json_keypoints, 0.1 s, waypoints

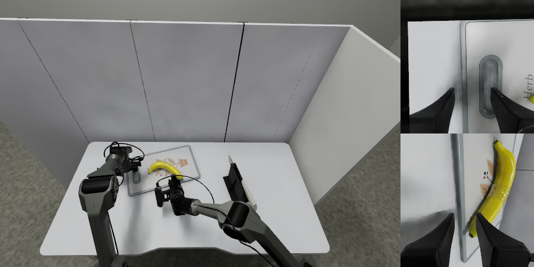R 381 148 40, 69 24 -68, 65 19 73, 29. L 446 382 42, 17 6 -98, 31 -95 0, 52. Camera -106 36 940, 68 -1 -73, 1 -100 2
{"right": {"points": [297.7, 118.9, 121.7, 364.5, 143.4, 22.1, 396.7, 152.8, 58.1]}, "left": {"points": [425.3, 374.5, 159.7, 456.9, 347.4, 41.6, 434.7, 415.6, 41.8]}}

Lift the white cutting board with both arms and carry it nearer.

{"right": {"points": [309.3, 117.7, 118.7, 376.0, 141.7, 18.9, 407.8, 151.0, 54.1]}, "left": {"points": [428.9, 374.8, 150.2, 460.8, 348.5, 32.0, 437.8, 415.8, 32.2]}}
